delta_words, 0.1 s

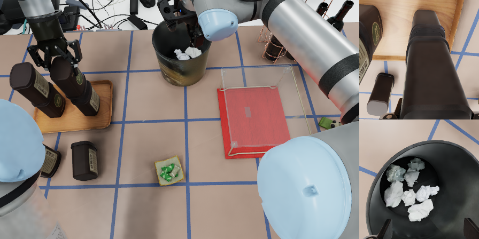R 1 582 588, -13 96 27, -42 -30 86, 88. L -379 580 431, 6 86 -51, 99 0 12, 66. Camera 804, -3 91 42, 100 4 0

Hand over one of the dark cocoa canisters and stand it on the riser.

R right 0 tipaway 0 L up 7 tipaway 0 close 40
